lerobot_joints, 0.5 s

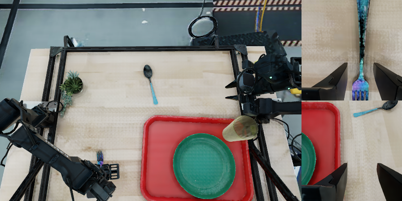R joints -13 42 55 -68 -1 -8, 40 -280 226, 12 59 -80, 99 -12 6, 36. L joints -42 110 69 -49 -1 45, -221 207 23, 0 0 -100, -7 100 0, 30. Camera -211 3 859, 33 -1 -94, -2 -100 0
{"right_j1.pos": -13.0, "right_j2.pos": 41.7, "right_j3.pos": 55.0, "right_j4.pos": -67.8, "right_j5.pos": -1.0, "right_j6.pos": -7.8, "right_grip.pos": 45, "left_j1.pos": -41.5, "left_j2.pos": 109.8, "left_j3.pos": 69.2, "left_j4.pos": -48.7, "left_j5.pos": -0.5, "left_j6.pos": 44.9, "left_grip.pos": 38}

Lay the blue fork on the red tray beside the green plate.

{"right_j1.pos": -13.0, "right_j2.pos": 41.7, "right_j3.pos": 55.0, "right_j4.pos": -67.8, "right_j5.pos": -1.0, "right_j6.pos": -7.8, "right_grip.pos": 45, "left_j1.pos": -41.7, "left_j2.pos": 111.2, "left_j3.pos": 67.8, "left_j4.pos": -46.1, "left_j5.pos": -0.8, "left_j6.pos": 44.8, "left_grip.pos": 0}
